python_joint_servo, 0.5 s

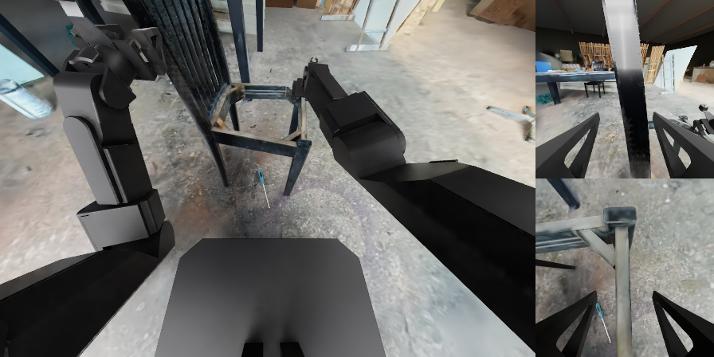R joints -62 -2 22 -32 -19 -21 57, 834 -147 425, 55 -7 -83, -14 -99 -1, 79. L joints 25 -16 10 113 23 -7 -40, 630 286 686, 98 -11 17, -11 -99 0, 79. Torso joints 300. Base. Camera 218 23 807, 50 -2 -86, 0 -100 2
right.servo_j([-1.076, -0.034, 0.392, -0.550, -0.331, -0.372, 1.001])
right.gripper.move(0.079)
left.servo_j([0.434, -0.272, 0.170, 1.975, 0.400, -0.116, -0.707])
left.gripper.move(0.079)
torso.move(0.300)
base.move(0.000, 0.000, 0.000)

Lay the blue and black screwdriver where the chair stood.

right.servo_j([-1.023, 0.044, 0.408, -0.805, -0.294, -0.416, 1.161])
right.gripper.move(0.080)
left.servo_j([0.256, -0.272, 0.209, 2.103, 0.394, -0.109, -0.701])
left.gripper.move(0.080)
base.move(0.000, 0.000, 0.001)
